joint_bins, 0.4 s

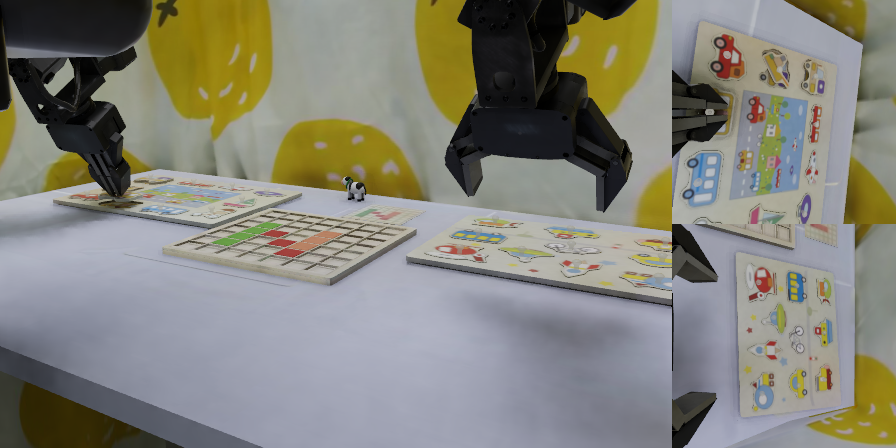R joints 39 -27 -22 -145 -64 70 -33, 251 -306 87, 50 0 -87, 0 -100 0, 106. L joints 30 22 12 -134 60 65 42, 288 295 40, 50 9 -86, 18 -98 0, 7. Camera -329 -446 218, 83 50 -25, 52 -85 0

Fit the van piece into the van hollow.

128 128 128 128 128 128 128 255 129 129 125 131 126 124 126 0
